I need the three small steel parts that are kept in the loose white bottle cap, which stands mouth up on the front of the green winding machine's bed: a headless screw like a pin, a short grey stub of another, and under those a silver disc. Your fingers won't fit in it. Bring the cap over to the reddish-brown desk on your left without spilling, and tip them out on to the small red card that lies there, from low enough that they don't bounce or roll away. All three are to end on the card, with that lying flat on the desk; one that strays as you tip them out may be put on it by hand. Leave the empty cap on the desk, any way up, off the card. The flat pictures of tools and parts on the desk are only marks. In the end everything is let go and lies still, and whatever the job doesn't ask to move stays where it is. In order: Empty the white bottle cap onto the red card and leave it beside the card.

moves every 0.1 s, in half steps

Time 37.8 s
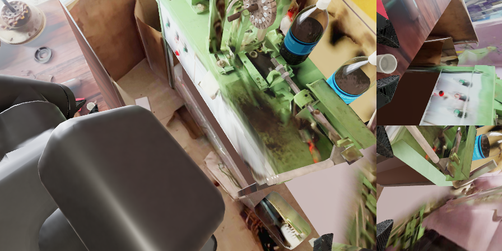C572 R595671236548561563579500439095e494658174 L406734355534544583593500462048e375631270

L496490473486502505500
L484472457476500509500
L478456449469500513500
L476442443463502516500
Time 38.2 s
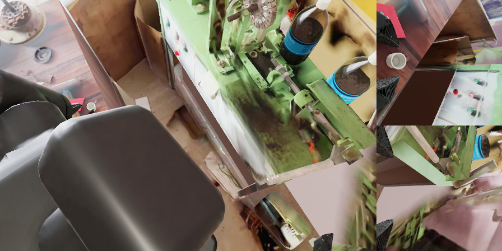C572 R595671236548561563579500439095e494658174 L403729347530561573593500462049e365613275

L474436444460502516500
L476434449463502516500
L476436449463500516500
L481450460471500514500
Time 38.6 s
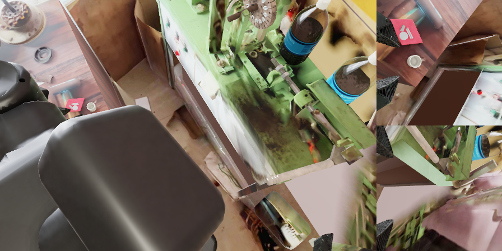C572 R595671236548561563579500439095e494658174 L399717337523581554593499462049e359586287

L485464473481502510500e506426530
L490482487491500505500e504464510
L493492498
L496500501
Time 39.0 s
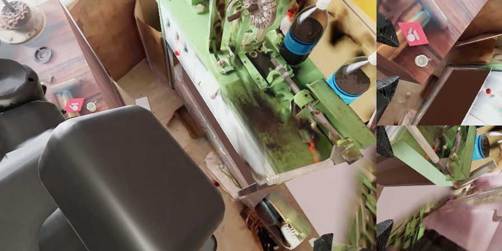C572 R595671236548561563579500439095e494658174 L398714334521585549592500461049e359578290

L497502503
L497502503
hold
hold
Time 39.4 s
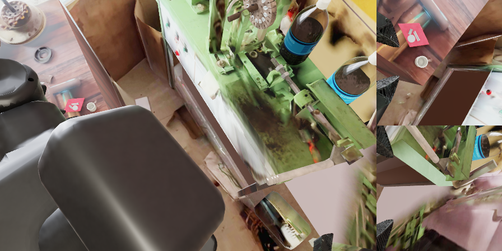C572 R595671236548561563579500439095e494658174 L398714334520585549592500462049e359578290

hold
hold
hold
hold
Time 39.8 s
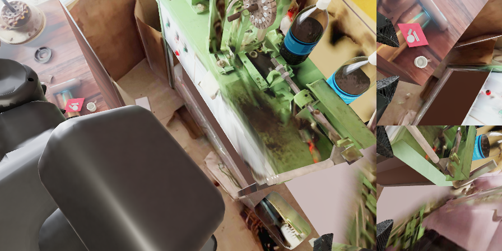C572 R595671236548561563579500439095e494658174 L398714334520584550592500462049e359578290

hold
hold
hold
hold
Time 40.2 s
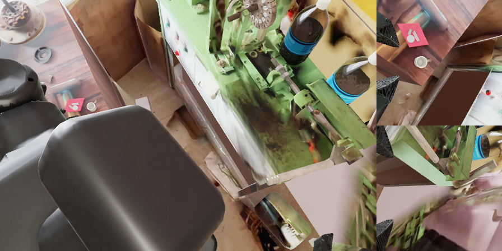C572 R595671236548561563579500439095e494658174 L398714334520584550592500462049e359578290

hold
hold
hold
hold
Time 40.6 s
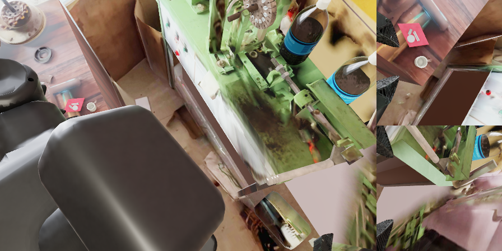C572 R595671236548561563579500439095e494658174 L398714334520585550592500462049e359578290

done
